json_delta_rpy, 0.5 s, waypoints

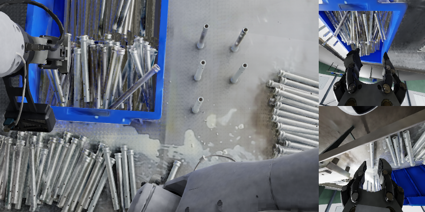R 219 -18 41, 10 0 -99, 33 94 4, 33. L 435 200 225, 22 -13 -97, -3 99 -14, 60. Camera 248 -5 968, 16 1 -99, 9 -100 0

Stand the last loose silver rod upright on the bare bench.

{"right": {"position": {"x": 0.7, "y": 0.6, "z": -27.6}, "rotation": {"roll": -2.2, "pitch": -0.9, "yaw": -0.1}}, "left": {"position": {"x": -0.2, "y": -0.1, "z": 0.1}, "rotation": {"roll": 0.0, "pitch": 0.0, "yaw": -0.1}}}
